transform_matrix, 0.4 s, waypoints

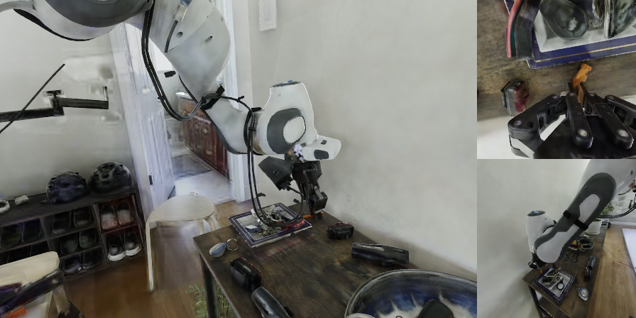R 741 128 18, 21 -5 -98, 25 97 0, 11. Camera 296 -387 404, 39 86 -32, 90 -44 -7
matrix: -0.946 0.245 0.213 0.741 0.239 0.969 -0.054 0.128 -0.220 0.000 -0.975 0.018; gripper: 0.011

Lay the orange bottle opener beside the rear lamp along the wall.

matrix: -0.944 0.249 0.214 0.744 0.242 0.968 -0.059 0.127 -0.222 -0.003 -0.975 0.019; gripper: 0.000
